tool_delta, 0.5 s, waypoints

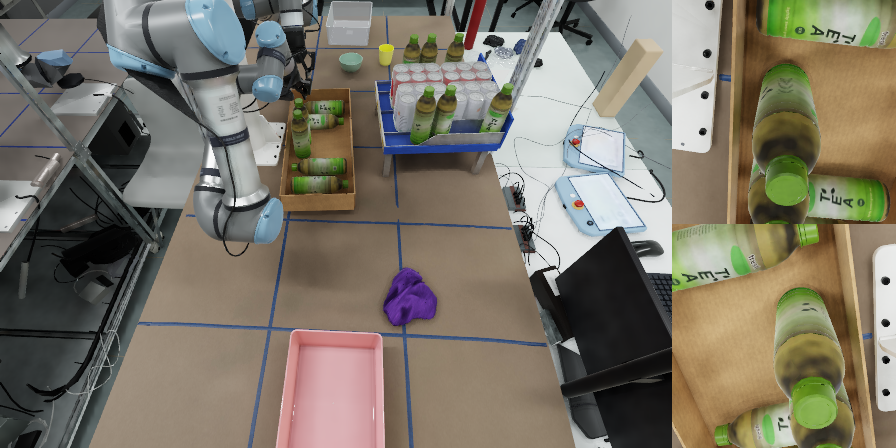R -156 724 1071, 10 90 43, -98 0 22, 55. L -155 723 1152, 5 89 -44, 99 0 12, 57. Camera 1015, -2 81 58, 100 3 0

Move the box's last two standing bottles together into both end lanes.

R536508575499499497501 L533491577502499504499
